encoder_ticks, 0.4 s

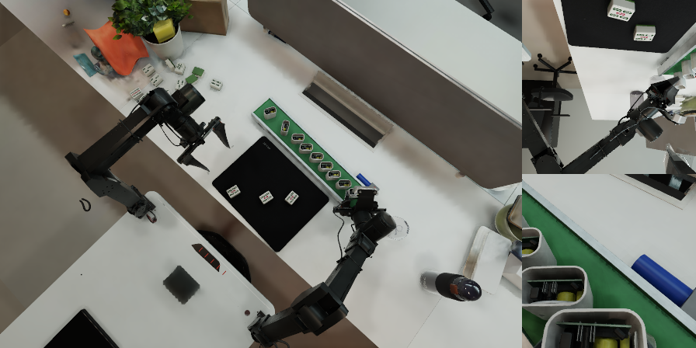R joints -4 124 88 -8 -36 -29, 556 -246 76, 62 54 -57, 65 -76 -1, 46. L joints -6 94 101 -86 47 -103, 303 147 270, 4 -74 -67, 100 6 -2, 87. Camera 208 -118 1071, 18 16 -97, 68 -74 0
1998,3456,3051,1953,1638,1714,46,1985,3116,3200,1068,2580,875,87

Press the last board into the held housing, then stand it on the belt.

1996,3469,3048,1975,1636,1714,35,1985,3116,3201,1067,2580,875,88
